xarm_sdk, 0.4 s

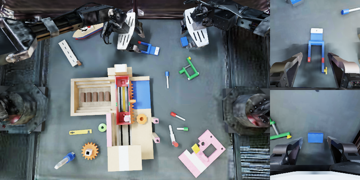R 303 -219 50, -1 0 -100, 96 28 -1, 60. L 285 -22 39, -10 -50 -86, -98 22 -1, 61. Camera 0 1 699, 12 0 -99, 1 -100 0
right.set_servo_cartesian([302.7, -219.2, 50.5, -179.2, 0.0, 106.5])
right.set_gripper_position(835)
left.set_servo_cartesian([284.6, -22.0, 39.1, -179.4, -30.6, -102.9])
left.set_gripper_position(843)

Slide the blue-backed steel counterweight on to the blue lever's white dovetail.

right.set_servo_cartesian([302.4, -218.9, 50.4, -179.2, -0.1, 106.5])
right.set_gripper_position(850)
left.set_servo_cartesian([281.0, -23.5, 16.6, -180.7, -29.9, -102.0])
left.set_gripper_position(850)
